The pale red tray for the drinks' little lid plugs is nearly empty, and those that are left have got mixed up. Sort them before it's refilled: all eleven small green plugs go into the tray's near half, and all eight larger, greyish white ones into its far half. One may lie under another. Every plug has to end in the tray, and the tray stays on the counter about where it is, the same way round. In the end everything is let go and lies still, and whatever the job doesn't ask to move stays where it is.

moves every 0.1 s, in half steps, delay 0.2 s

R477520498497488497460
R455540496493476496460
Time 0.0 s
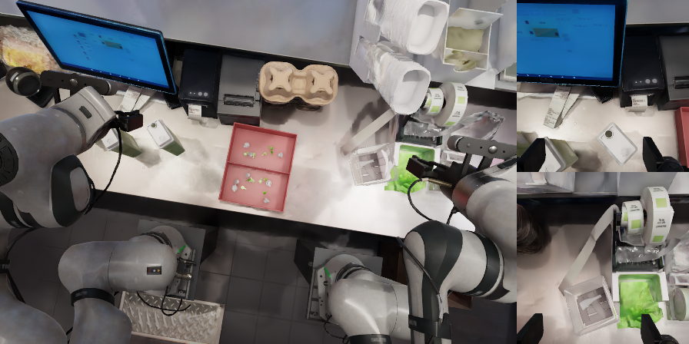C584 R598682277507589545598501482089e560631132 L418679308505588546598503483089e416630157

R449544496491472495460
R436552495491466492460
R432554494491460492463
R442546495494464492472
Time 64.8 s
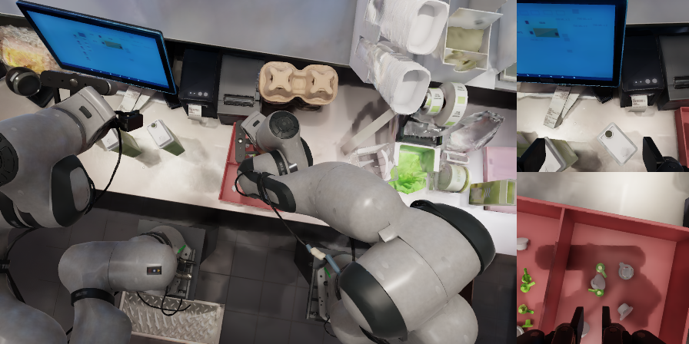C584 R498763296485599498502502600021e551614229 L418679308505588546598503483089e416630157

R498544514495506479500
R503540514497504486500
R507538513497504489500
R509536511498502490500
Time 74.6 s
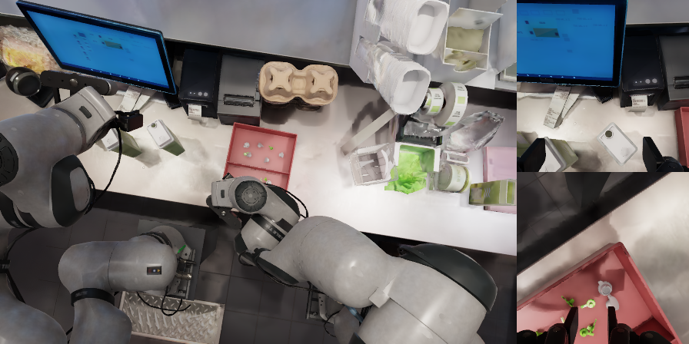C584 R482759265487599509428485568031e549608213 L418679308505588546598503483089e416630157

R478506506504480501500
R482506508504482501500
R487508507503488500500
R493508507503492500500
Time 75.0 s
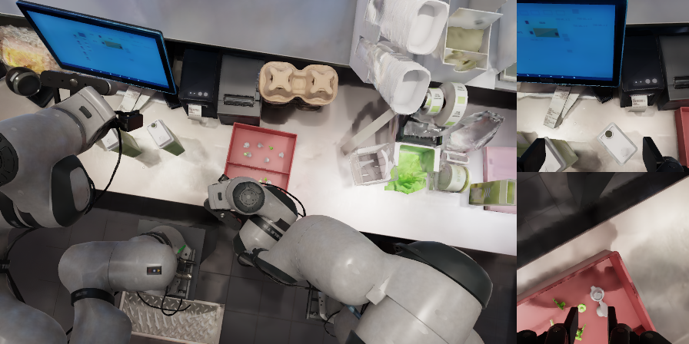C584 R479759265485598510422482560031e548608214 L418679308505588546598503483089e416630157

R497508506
R499506507
R500506506
R500506506
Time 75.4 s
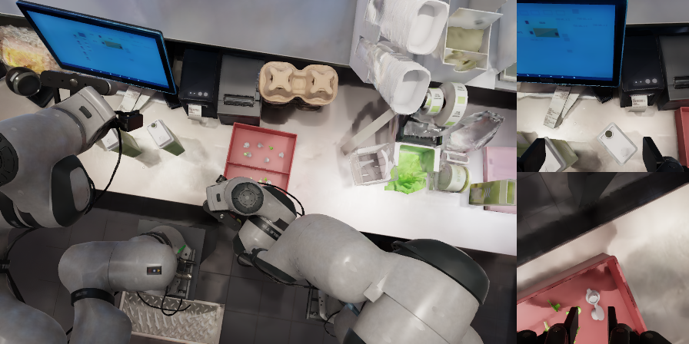C584 R478759265485598510421482558031e548608214 L418679308505588546598503483089e416630157

R502506507
R502504507
R502502507
hold
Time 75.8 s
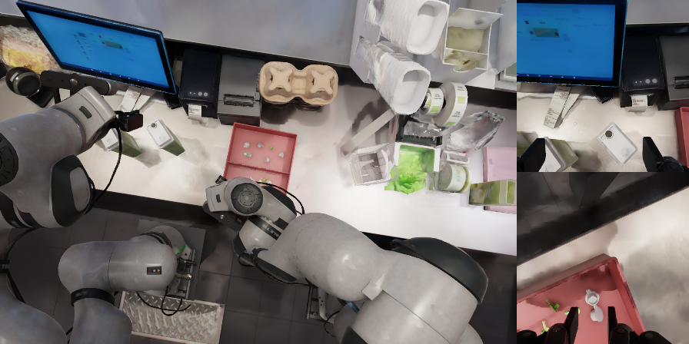C584 R478759265485598510419481556031e547609215 L418679308505588546598503483089e416630157

hold
hold
hold
hold
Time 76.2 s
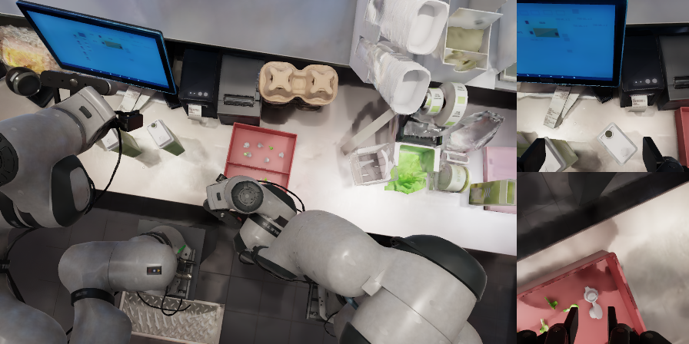C584 R478760266485598511420481557031e547609216 L418679308505588546598503483089e416630157

hold
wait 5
R499520499
R497538500
R496550502
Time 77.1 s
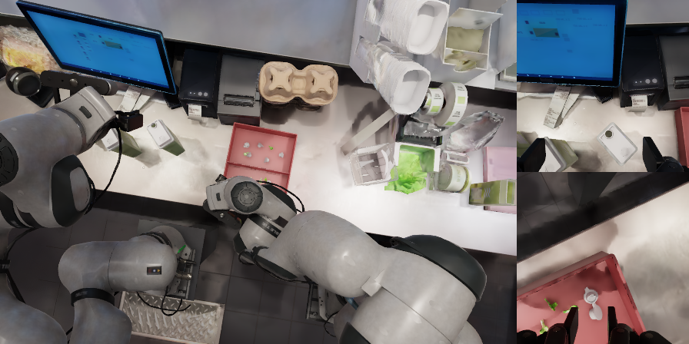C584 R478760266485598511420481557031e547609216 L418679308505588546598503483089e416630157

R493554502
R490548502
R489540503
R490532505
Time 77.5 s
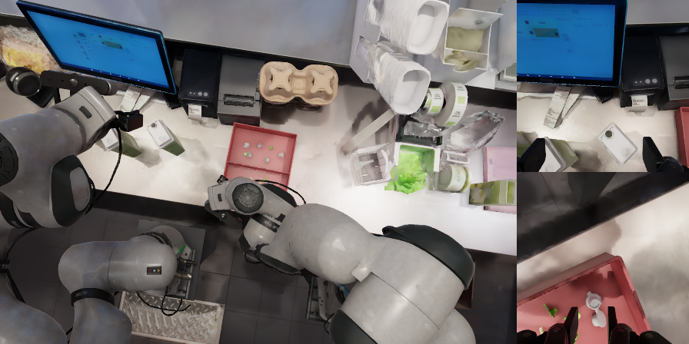C584 R478766266485598511420481557031e544612220 L418679308505588546598503483089e416630157

R492528506
R493526504
R496522504
R496520504
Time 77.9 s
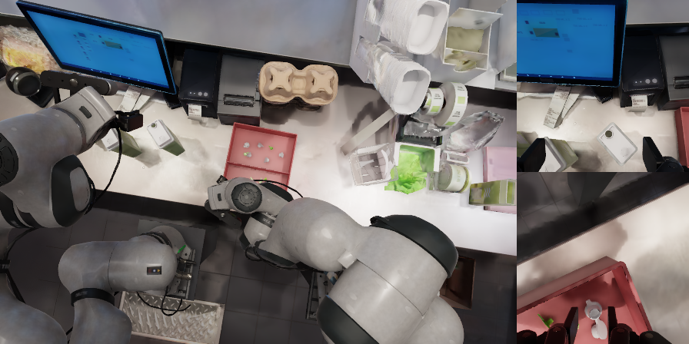C584 R477769266485598510420481557031e541614223 L418679308505588546598503483089e416630157

R495520506
R495516506
R496512504
R497508503
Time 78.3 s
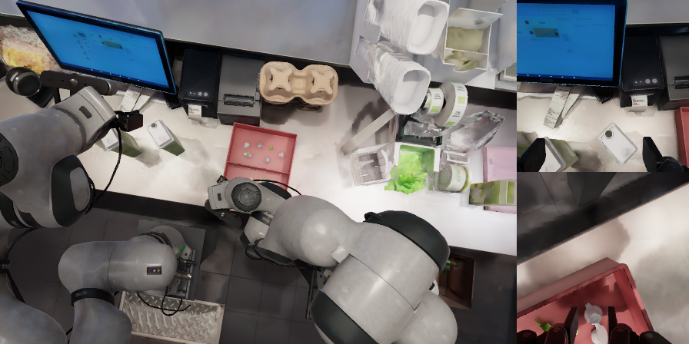C584 R477772266484598510420481557031e539615224 L418679308505588546598503483089e416630157

R497506503
R497506503
R497504503
R499504501
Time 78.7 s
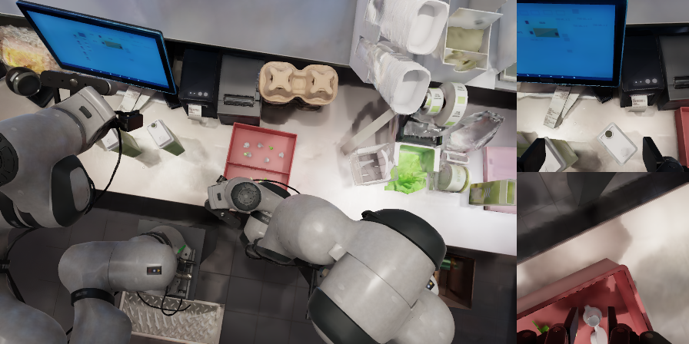C584 R477772266484598510420482557031e539616225 L418679308505588546598503483089e416630157

R499504501
hold
hold
hold
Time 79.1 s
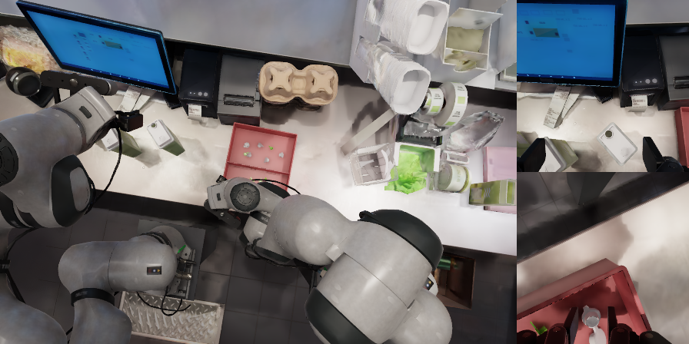C584 R477773267485598511420481557031e538616225 L418679308505588546598503483089e416630157

hold
R500500500500500500469
R500500500500500500469
R500500500500500500472
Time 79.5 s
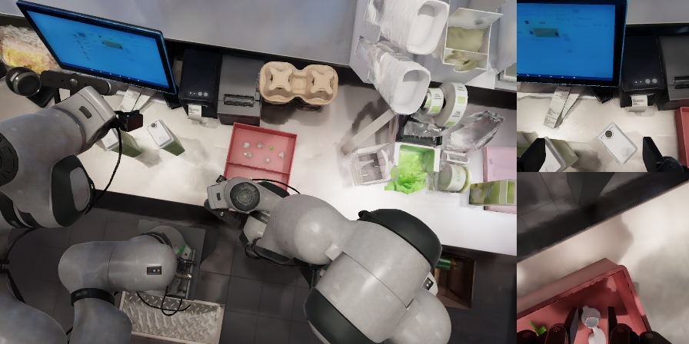C584 R477773267485598511420482557029e537616225 L418679308505588546598503483089e416630157

R500498500500500500482
R500498500500500500489
R500498500500500500489
R501498499500500500489
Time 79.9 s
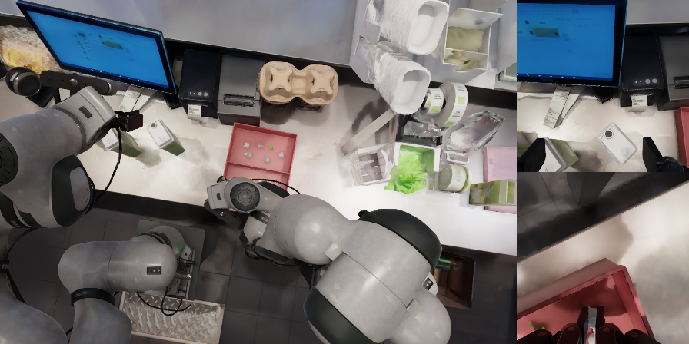C584 R476773267485598511420481557011e538616225 L418679308505588546598503483089e416630157

hold
R507462496499502499490
R512424490499504499490
R530394503496510496490
R551376518494514492490
R573394539494514489490
R583420548493514487490
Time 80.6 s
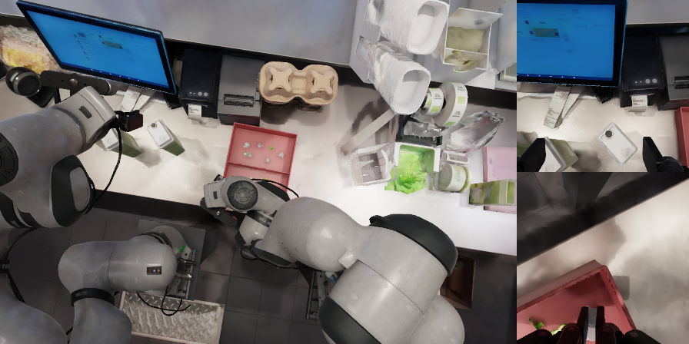C584 R475765267484598510422482560011e543613222 L418679308505588546598503483089e416630157

R576452544493510490490
R569476549491510492490
R561488555488510492490
R551494554488508492490
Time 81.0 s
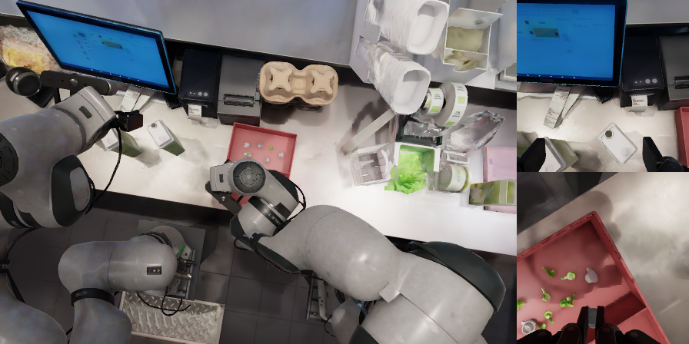C584 R484754276489599510427486567011e551608214 L418679308505588546598503483089e416630157

R549502562490510493490
R546514565489510495490
R541522558489508495490
R538544555487508493490
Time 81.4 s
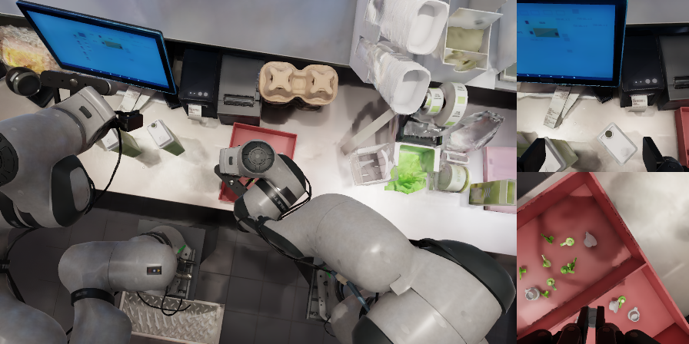C584 R493752287493599508433490573011e553608217 L418679308505588546598503483089e416630157

R531558549488508492490
R527564542488508492490
R516550526490506493490
R506546514491504495490
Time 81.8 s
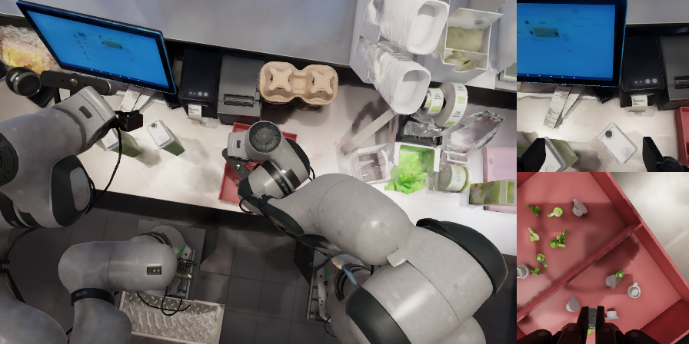C584 R498757294496600505436493577011e552611223 L418679308505588546598503483089e416630157

R502540504493502496490
R500538500494502497490
R500534500
R499530501
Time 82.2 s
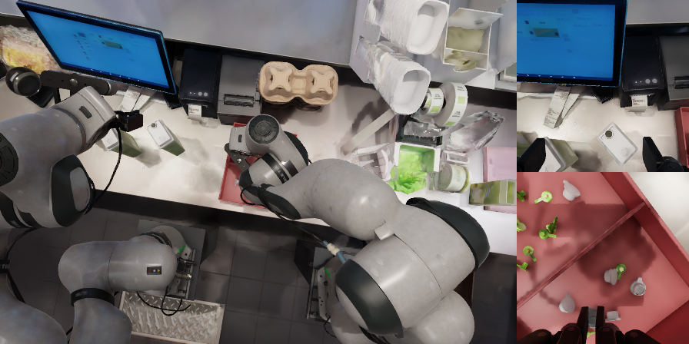C584 R499765296498600502438497578011e550615231 L418679308505588546598503483089e416630157

R497526503
R497526503499502499490
R496524502
R496524502
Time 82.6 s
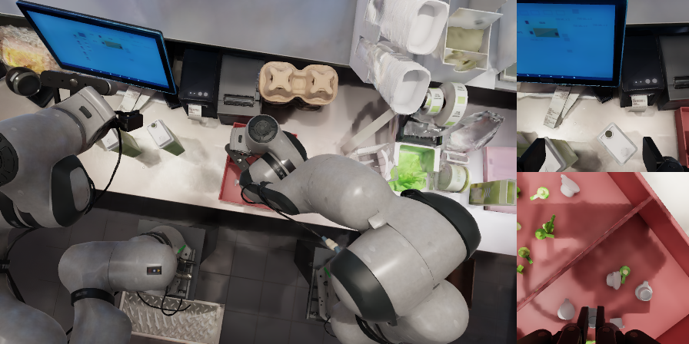C584 R500768296499600501438499579011e549616233 L418679308505588546598503483089e416630157

R494518500
R494512500
R497508500
R497504500
